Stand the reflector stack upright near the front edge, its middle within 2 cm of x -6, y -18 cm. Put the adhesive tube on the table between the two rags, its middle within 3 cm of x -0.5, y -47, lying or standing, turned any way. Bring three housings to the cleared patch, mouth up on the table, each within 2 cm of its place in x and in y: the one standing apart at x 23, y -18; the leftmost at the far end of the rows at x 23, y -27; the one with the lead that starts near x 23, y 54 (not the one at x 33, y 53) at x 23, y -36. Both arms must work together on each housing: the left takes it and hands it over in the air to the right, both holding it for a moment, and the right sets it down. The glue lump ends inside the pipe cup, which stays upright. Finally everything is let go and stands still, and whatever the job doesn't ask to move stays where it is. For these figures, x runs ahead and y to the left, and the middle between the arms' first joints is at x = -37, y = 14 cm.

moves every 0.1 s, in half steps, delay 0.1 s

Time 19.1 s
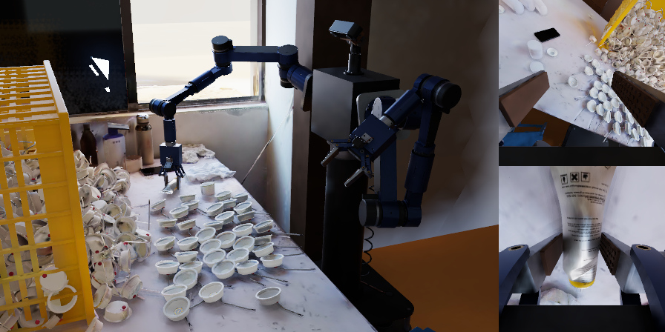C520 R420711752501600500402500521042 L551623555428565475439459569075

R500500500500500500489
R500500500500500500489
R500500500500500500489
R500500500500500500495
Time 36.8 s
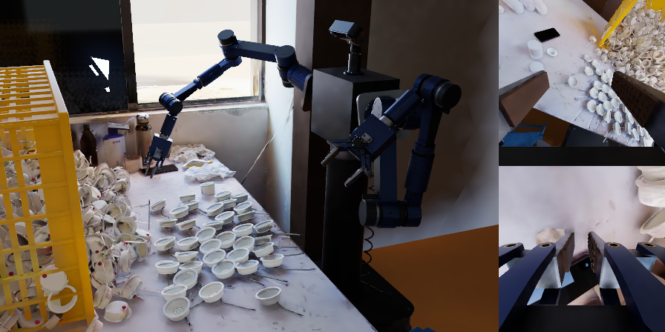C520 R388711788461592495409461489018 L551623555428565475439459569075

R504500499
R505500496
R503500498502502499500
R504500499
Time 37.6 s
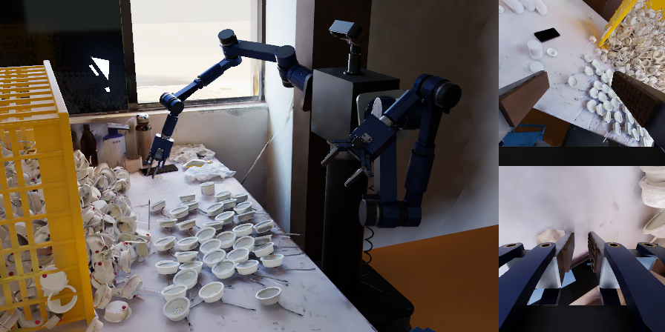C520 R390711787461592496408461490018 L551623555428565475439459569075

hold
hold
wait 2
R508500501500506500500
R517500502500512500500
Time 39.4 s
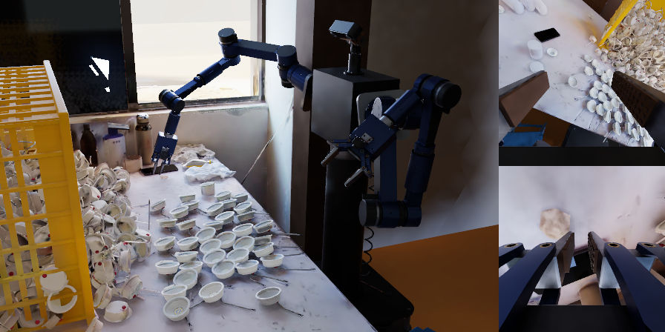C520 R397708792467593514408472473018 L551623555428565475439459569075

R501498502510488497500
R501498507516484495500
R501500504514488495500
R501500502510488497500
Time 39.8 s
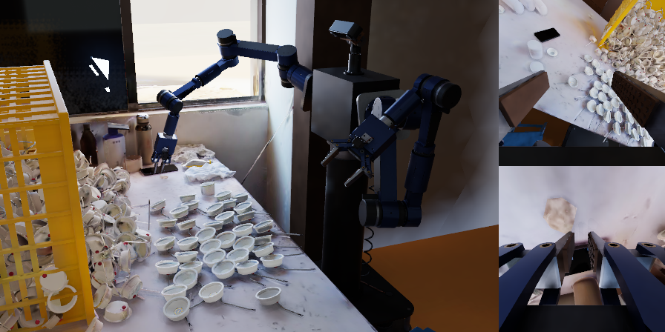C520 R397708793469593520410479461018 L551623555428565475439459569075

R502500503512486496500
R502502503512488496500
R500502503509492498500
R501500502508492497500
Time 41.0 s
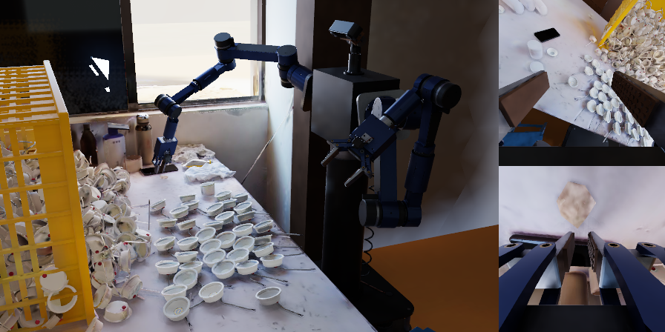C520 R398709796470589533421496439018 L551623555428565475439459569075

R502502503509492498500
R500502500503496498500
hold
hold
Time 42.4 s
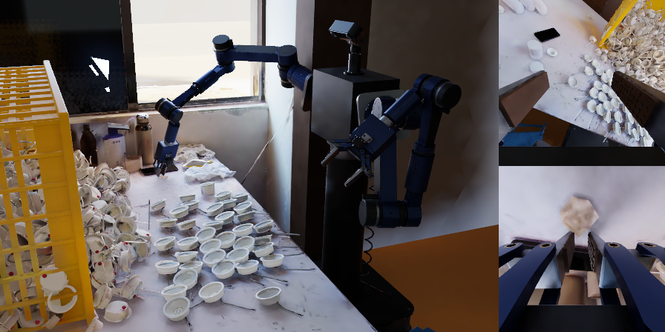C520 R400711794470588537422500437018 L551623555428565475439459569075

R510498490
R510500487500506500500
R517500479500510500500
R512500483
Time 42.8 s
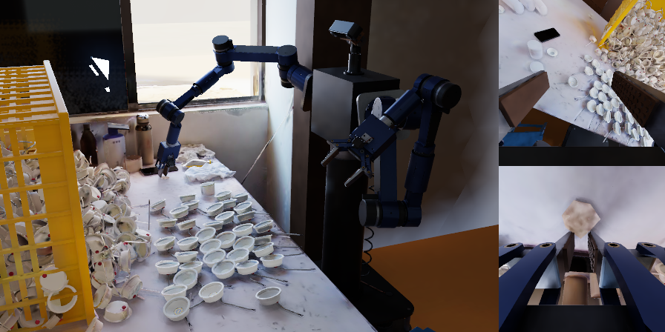C520 R403711791471588538420500440018 L551623555428565475439459569075

R512500483500504500500
R517500479500508500500
R512502483
R509502483
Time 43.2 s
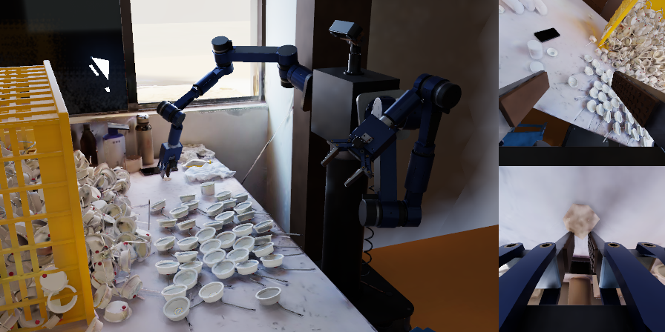C520 R406711788473588540417500444018 L551623555428565475439459569075

R514500479
R512500483
R511500481
R514500479
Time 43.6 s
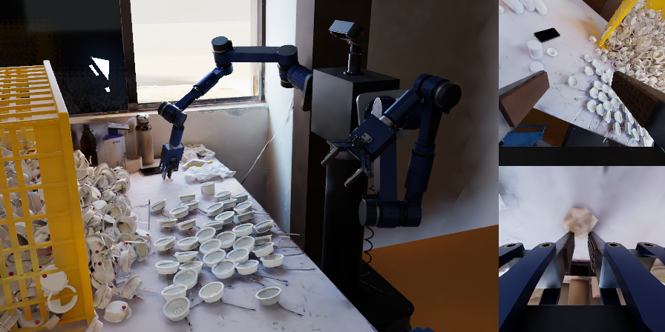C520 R408711784473588540417500444018 L551623555428565475439459569075

R517502476
R516500475
R511500481
R511500481
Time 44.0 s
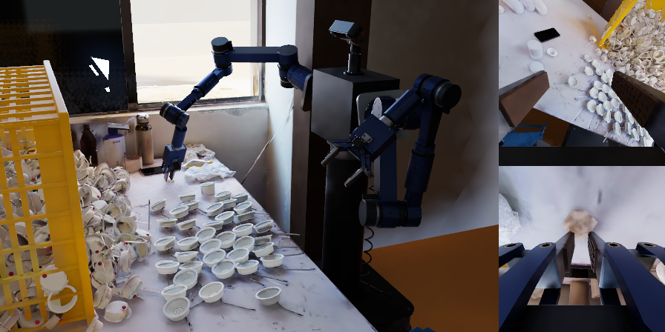C520 R411711779473588539417500444018 L551623555428565475439459569075

R514500479
R512502483
R511500481500490500500
R513500477500482500500
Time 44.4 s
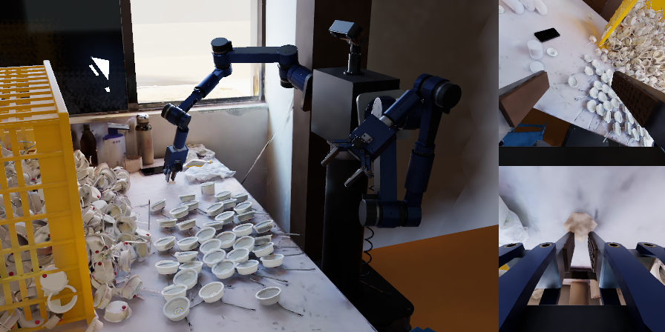C520 R413710775472588539418500443018 L551623555428565475439459569075

R511502481500488500500
R512502483500484500500
R516502478500476500500
R512502483499482498500
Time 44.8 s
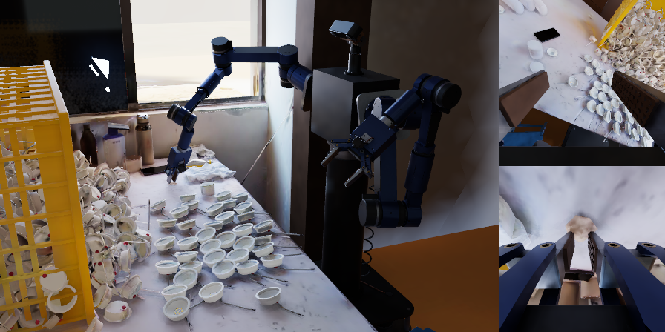C520 R415710771467587535427500432018 L551623555428565475439459569075

R513502485499482498500
R518502481500476500500
R511502489500484500500
R509502493500488500500
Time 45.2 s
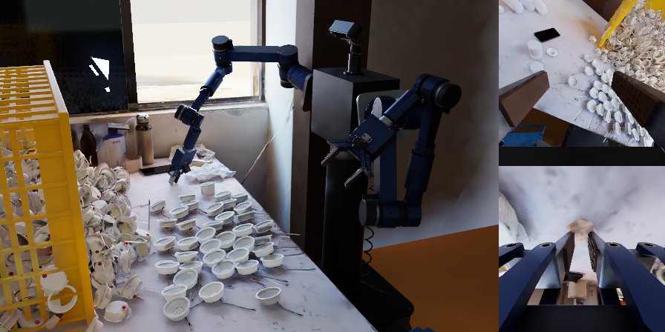C520 R418710767462587530438500421018 L551623555428565475439459569075

R511502489500482500500
R513502487500480500500
R516502488499480498500
R516502488499480498500
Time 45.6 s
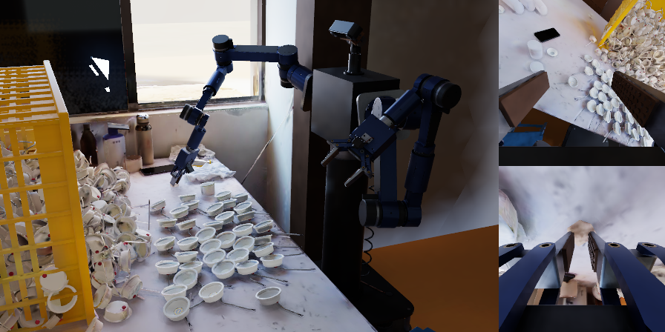C520 R419710765457587525450500413018 L551623555428565475439459569075

R514500492500480500500
R514500492500478500500
R514500492500478500500
R514500495500480500500
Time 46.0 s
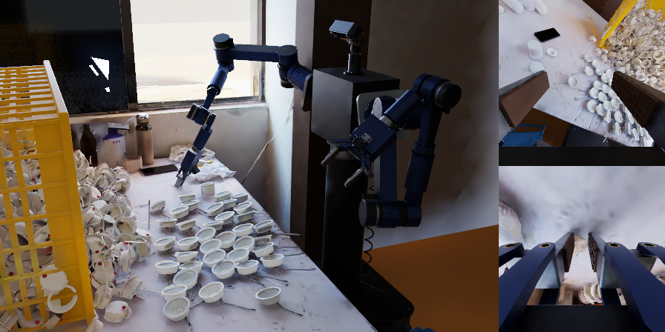C520 R424711761455588516466500406018 L551623555428565475439459569075

R514500495500480500500
R514500495500480500500
R515500493500480500500
R519502495502478499500
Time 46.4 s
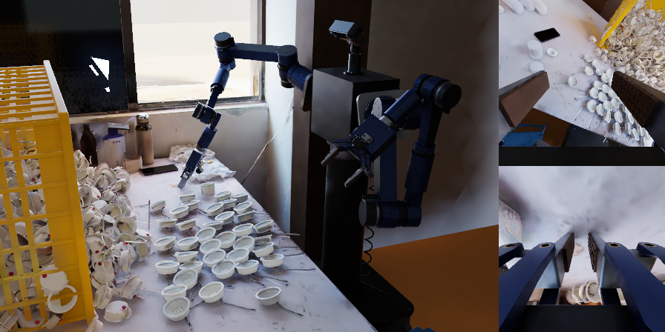C520 R427711759453588509481500402018 L551623555428565475439459569075

R524500494500472500500
R519500498500480500500
R518500501500480500500
R525500496500472500500
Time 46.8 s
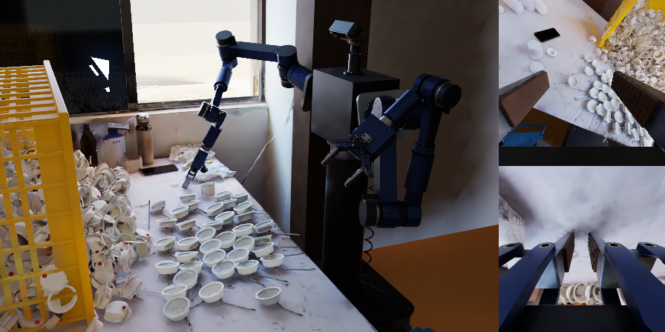C520 R432711757453588500499500400018 L551623555428565475439459569075

R516500501501484502500
R514500502500488500500
R524502499500480500500
R520502502500484500500
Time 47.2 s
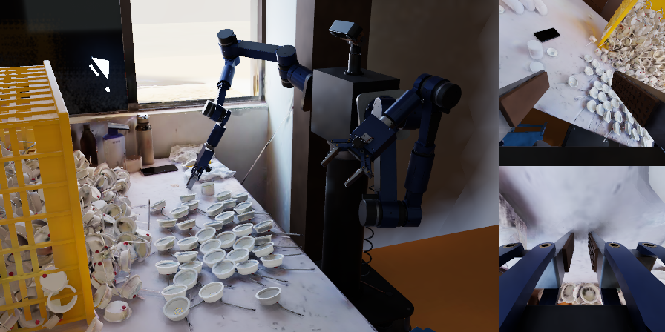C520 R436711757453588493515500401018 L551623555428565475439459569075

R521500507502492499500
R523500507500494500500
R520500502
R519500505
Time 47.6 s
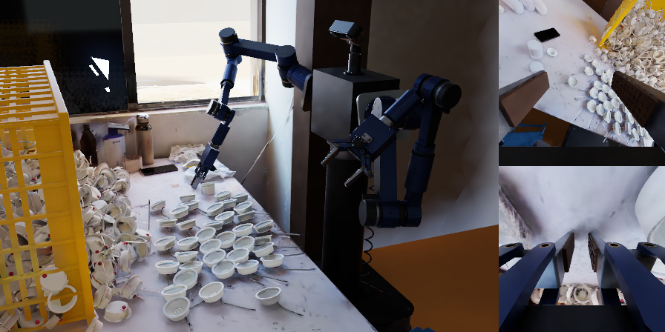C520 R441711757453588489523500403018 L551623555428565475439459569075

R525500506
R519500505
R519502505
R525502506
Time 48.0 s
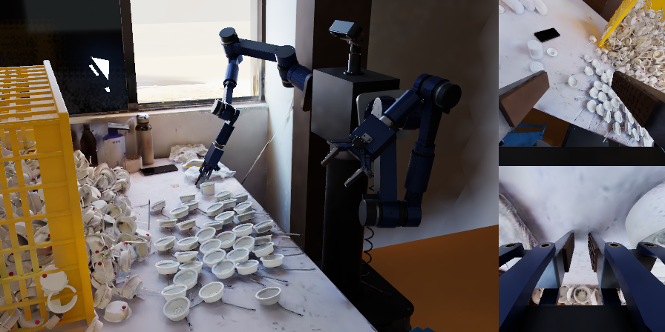C520 R445711758453588489523500403018 L551623555428565475439459569075

R526500505
R526500508
R519500505
R519500505
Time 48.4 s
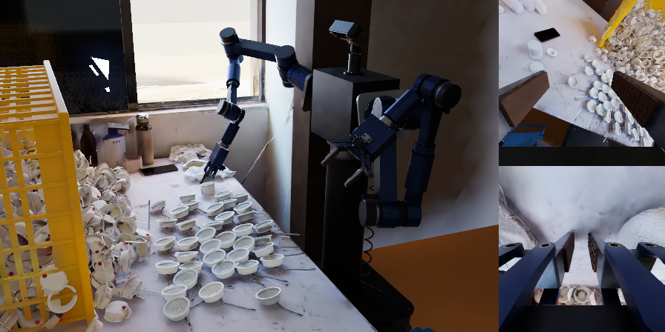C520 R450711759453588489523500403018 L551623555428565475439459569075

R525500506
R519502505
R518502504
R525500506
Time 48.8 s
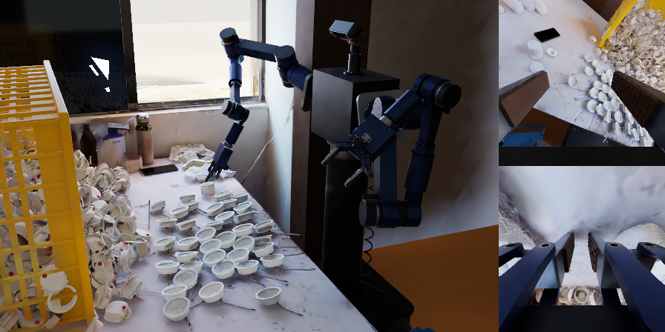C520 R454711760453588489523500403018 L551623555428565475439459569075

R521500504
R521500504
R525500506
R518500504
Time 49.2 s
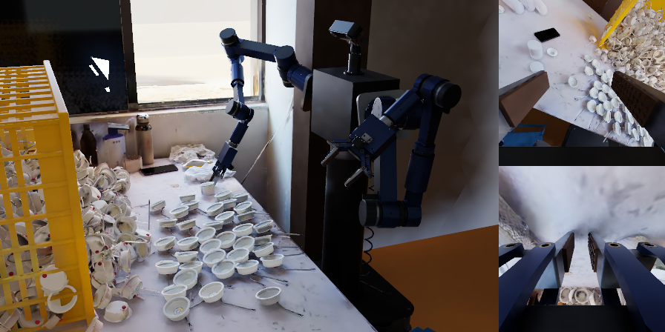C520 R459711761453588489523500403018 L551623555428565475439459569075

R519502505
R525502506
R528500506
R526500505
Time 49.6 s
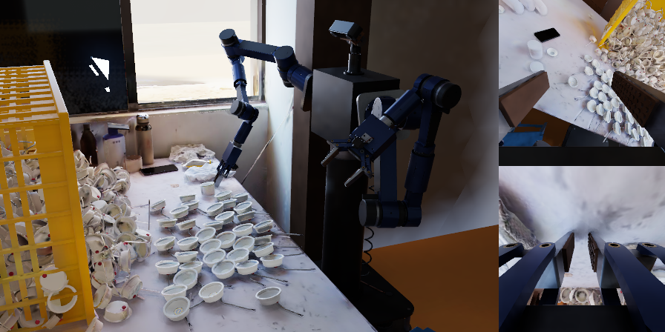C520 R464711763453588489523500403018 L551623555428565475439459569075

R519500505
R518500504
R518502504
R518502504
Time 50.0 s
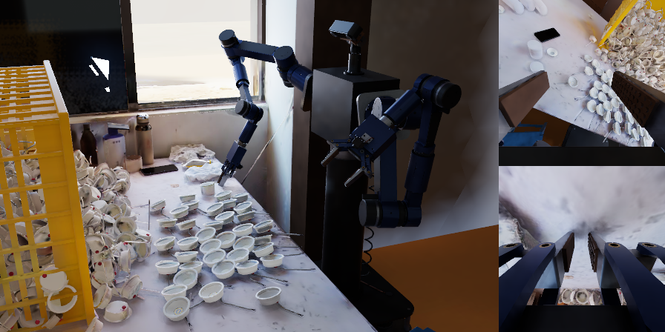C520 R468711764453588489523500403018 L551623555428565475439459569075

R515500503
R512500503
R512500503
R511500501
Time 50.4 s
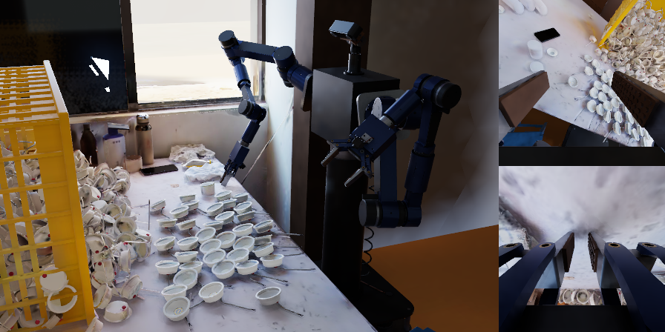C520 R471711765453588489522500403018 L551623555428565475439459569075

R510502503
R510502503
R510500503
R507500502
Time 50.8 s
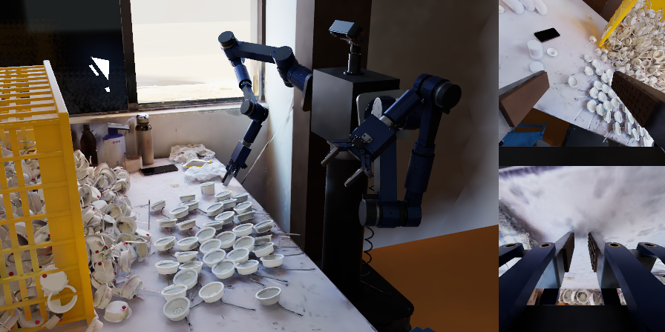C520 R473711765453588489523500403018 L551623555428565475439459569075

R506500501
R506500501
R506500501
R506500501
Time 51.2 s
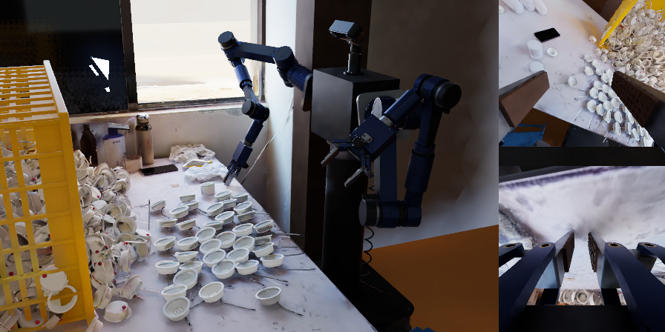C520 R474711766453588489522500403018 L551623555428565475439459569075

R506500501
R504500502
R504500502
R506500501
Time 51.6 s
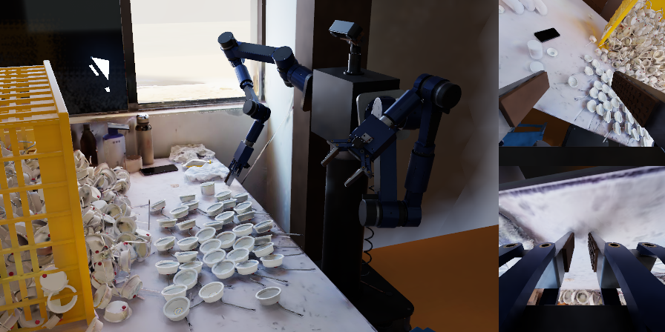C520 R476711766453588489523500403018 L551623555428565475439459569075

R506502501
R506502501
R504500502
R504500502
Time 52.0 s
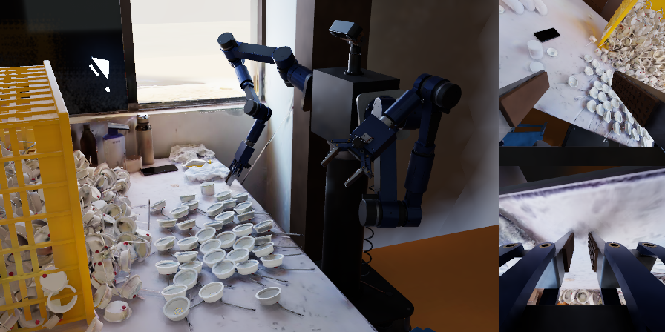C520 R476711766453588489523500403018 L551623555428565475439459569075

R506500501
R506500501
hold
hold
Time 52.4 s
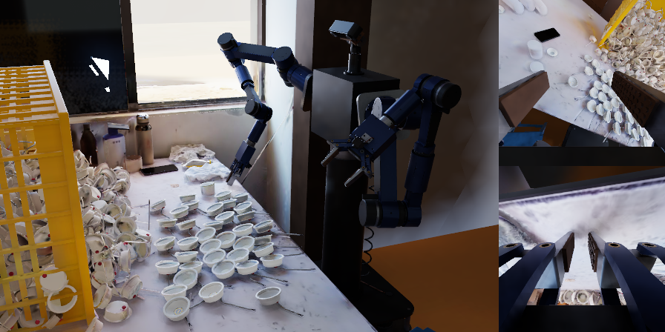C520 R477711766453588489522500403018 L551623555428565475439459569075

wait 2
R496492498
R490484497
R484486495
R474490495
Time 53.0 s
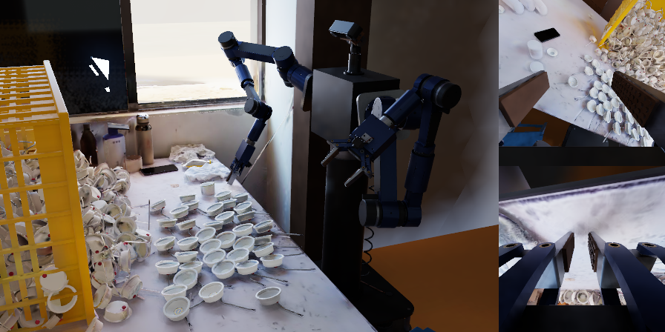C520 R477710766454588489522500403018 L551623555428565475439459569075

R474490495
R474490495
R472490494
R474492495
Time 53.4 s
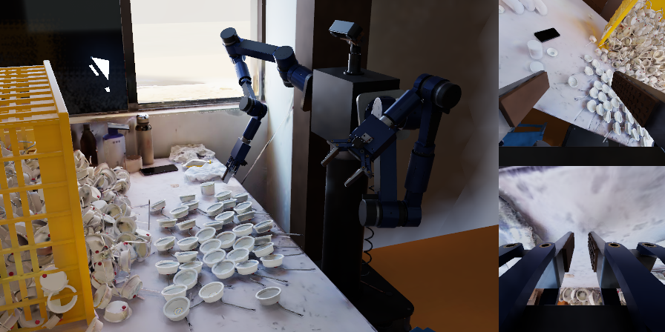C520 R472708765454588489523500403018 L551623555428565475439459569075

R472492496
R478492497500502500500
R478494497
R474496495500502500500
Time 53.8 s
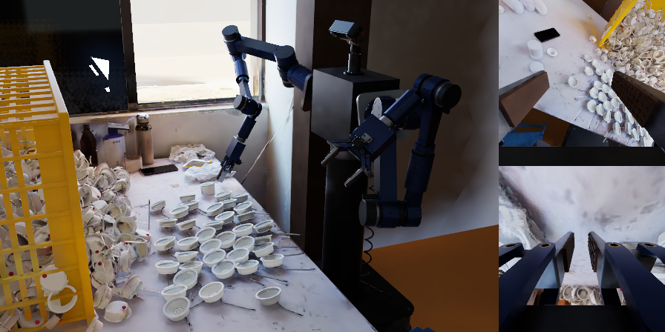C520 R467706764454588490522500402018 L551623555428565475439459569075

R472496494501504502500
R472496494
R474498492500502500500
R474496495500504500500
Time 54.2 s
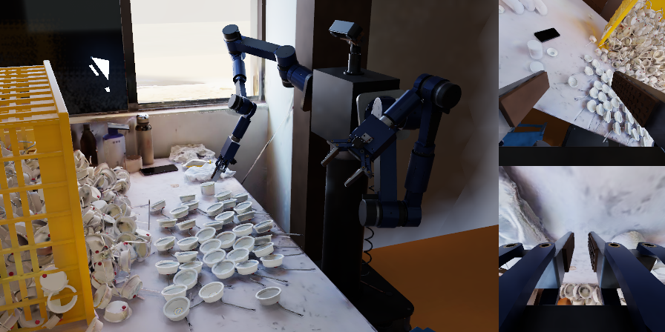C520 R461706763453588491519501402018 L551623555428565475439459569075

R474496495500504500500
R478498494
R478498494500502500500
R474498495500504500500
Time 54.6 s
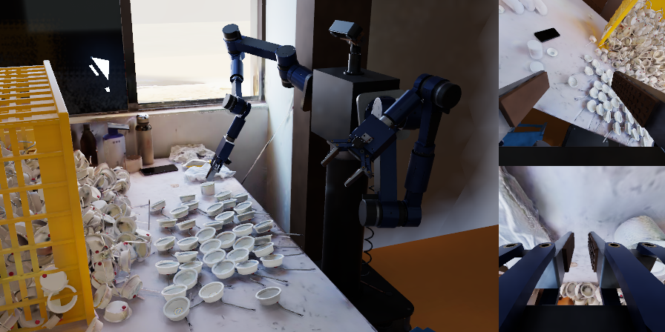C520 R455705763453588493517501401018 L551623555428565475439459569075

R474498495
R475500494500504500500
R474500495
R472498494500504500500
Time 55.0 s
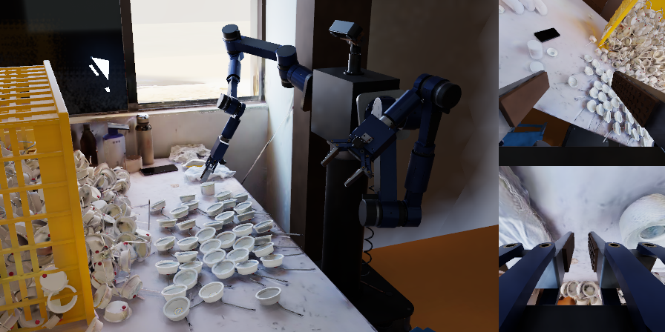C520 R450705762453588494514501401018 L551623555428565475439459569075

R472498494
R478498494500504500500
R478500497500506500500
R475500497500506500500
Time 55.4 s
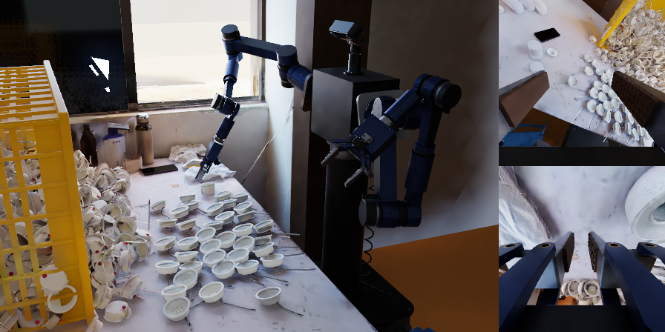C520 R444705760453588496510501401018 L551623555428565475439459569075

R474498495500506500500
R474498495500506500500
R473500498500506500500
R472500496500506500500
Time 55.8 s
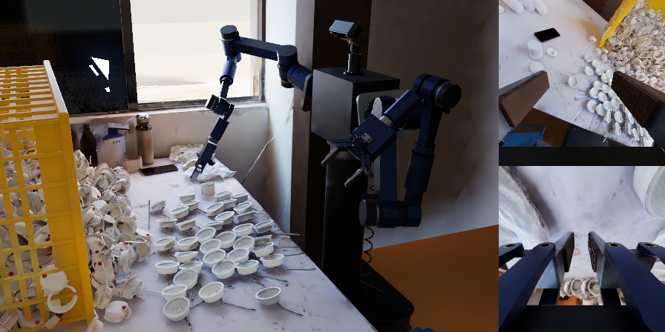C520 R438705760453588498505500400018 L551623555428565475439459569075

R472498496500506500500
R480498498
R480500500500506500500
R475500504500512500500
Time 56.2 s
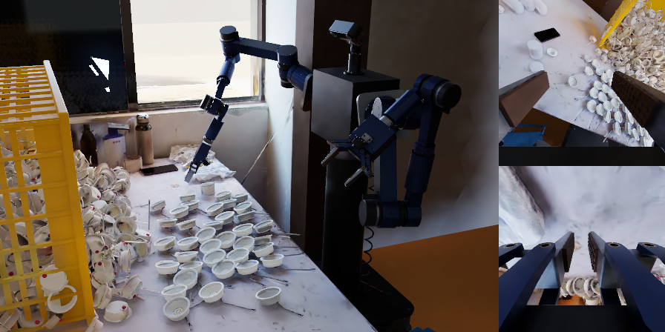C520 R433705760453588500501501400018 L551623555428565475439459569075

R474500505500514500500
R474500505500514500500
R472500504500512500500
R483500501500508500500
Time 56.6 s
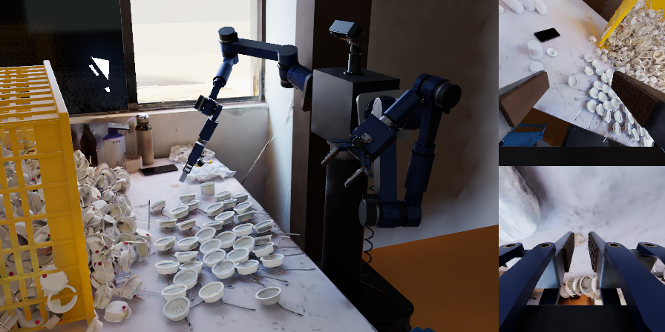C520 R427705761453588505491501400018 L551623555428565475439459569075

R485500504500510500500
R479500509500516500500
R476500511500518503500
R477500510498516501500
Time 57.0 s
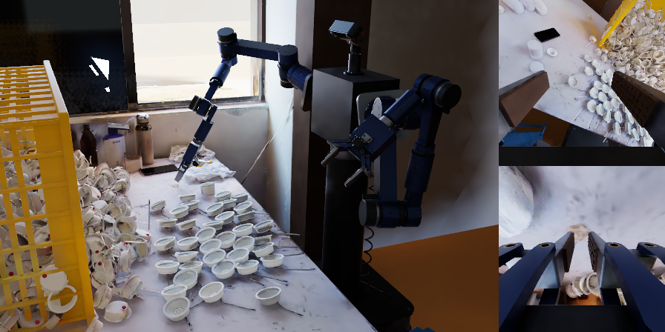C520 R423705763454588510480501402018 L551623555428565475439459569075

R486500505500508500500
R488500504500508500500
R485500507500512500500
R483500508500512500500
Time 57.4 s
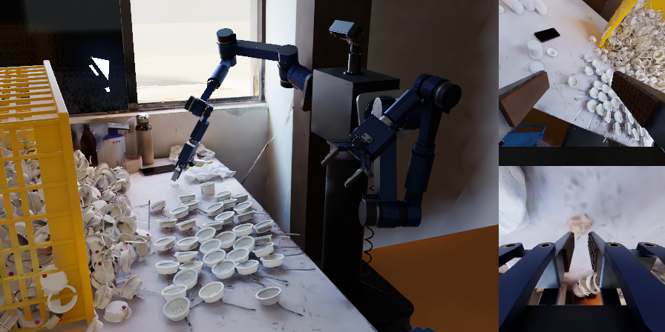C520 R419705764455588514472500404018 L551623555428565475439459569075

R485500507500512500500
R488500507500510500500
R488500504500508500500
R491504505500508500500
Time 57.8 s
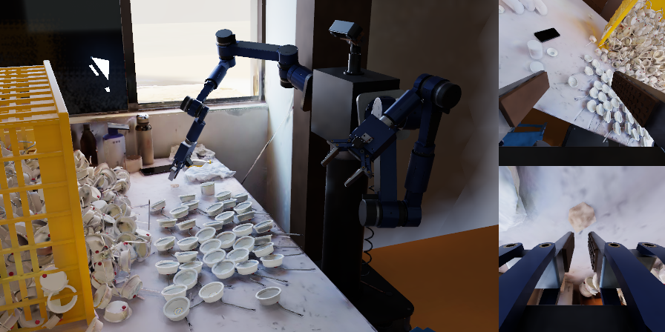C520 R416705766456588517464500407018 L551623555428565475439459569075

R494508502
R494508502500504500500
R495506504
R495504504500504500500
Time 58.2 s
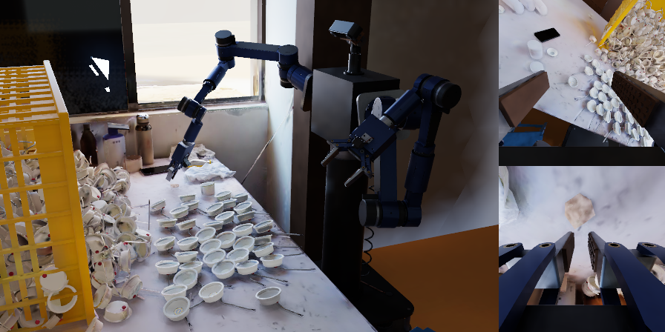C520 R414706766456588519460500408018 L551623555428565475439459569075

R496506501
R496506501500502500500
R497504502
R497504502500504500500
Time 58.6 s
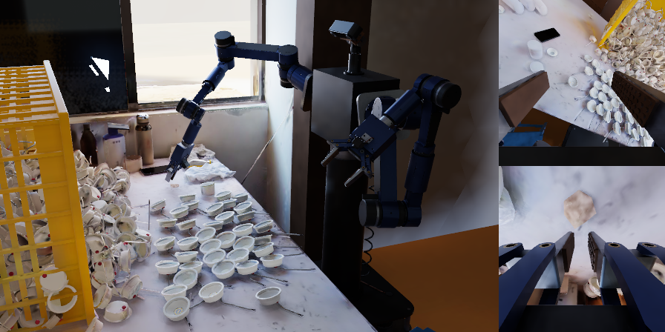C520 R413707767457588520458500409018 L551623555428565475439459569075

R497504502
R497504500
R498504501502502499500
R498502501
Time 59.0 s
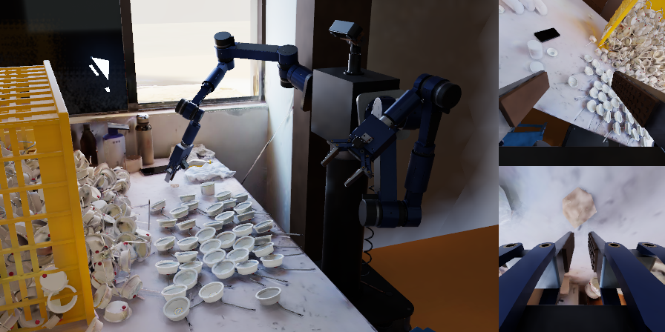C520 R413707767457588521456500410018 L551623555428565475439459569075

R497502500500502500500
R497504502
R497504502500502500500
R498504501
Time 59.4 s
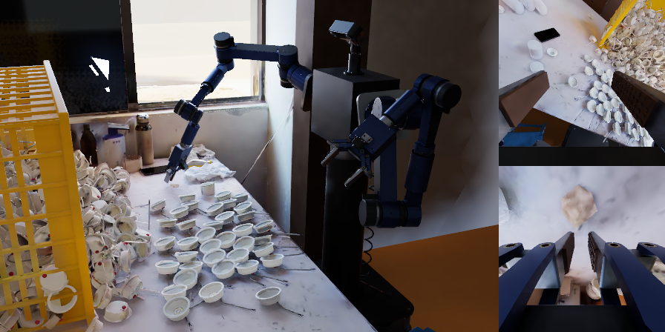C520 R412708768458588522455500411018 L551623555428565475439459569075

R497504500500502500500
R498502501
hold
hold
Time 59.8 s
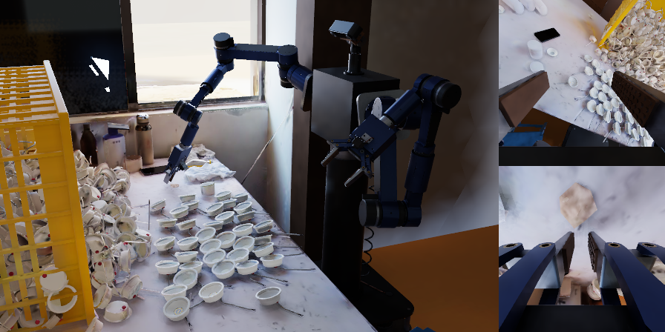C520 R412709768458588522454500411018 L551623555428565475439459569075

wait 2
R501508507500510500500
R501514514500518500500
R505512506500510500500
R506508498
R511504491
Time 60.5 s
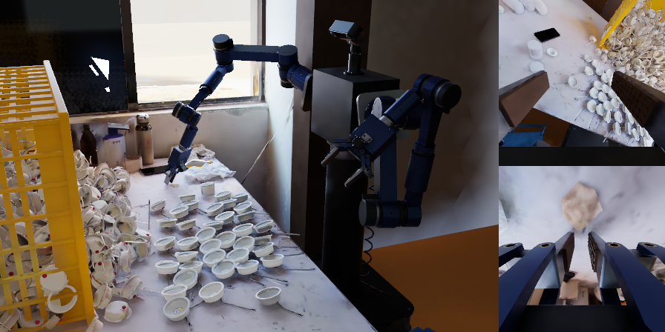C520 R412711769460588525447500415018 L551623555428565475439459569075

R517504489
R520500487
R522496486
R513498490
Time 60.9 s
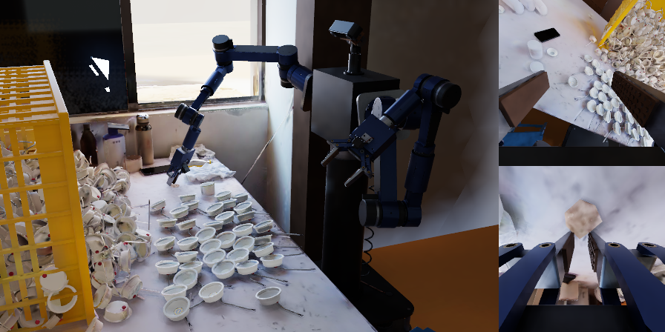C520 R416711768460588526446500416018 L551623555428565475439459569075

R513500490
R520500487
R517500489
R516500488
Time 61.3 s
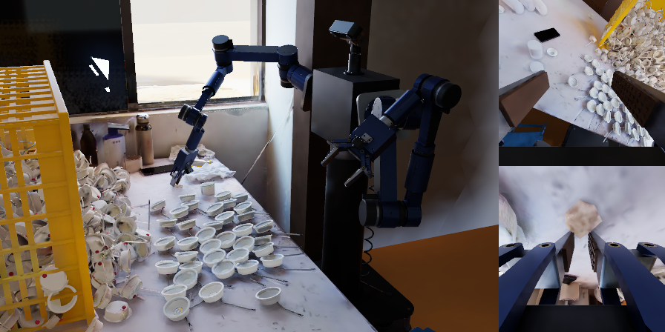C520 R419711765460588526446500416018 L551623555428565475439459569075

R519500485500496500500
R516500488
R515502491500490500500
R514502489500486500500
